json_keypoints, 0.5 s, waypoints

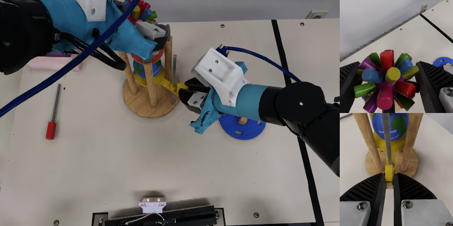R 335 -83 149, 46 58 -67, 79 -62 0, 10. L 397 3 298, 59 -46 -66, -61 -79 1, 68. Camera 118 -34 622, 33 -2 -94, -4 -100 1
{"right": {"points": [280.4, -152.8, 229.1, 323.7, -73.4, 148.7, 347.2, -91.8, 148.8]}, "left": {"points": [325.6, 58.9, 377.4, 370.0, -31.5, 298.7, 423.3, 38.0, 297.7]}}

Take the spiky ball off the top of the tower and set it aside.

{"right": {"points": [280.5, -152.9, 228.8, 327.6, -76.6, 148.4, 343.3, -88.9, 148.5]}, "left": {"points": [325.2, 59.8, 395.3, 382.3, -13.8, 316.1, 411.0, 23.9, 315.9]}}
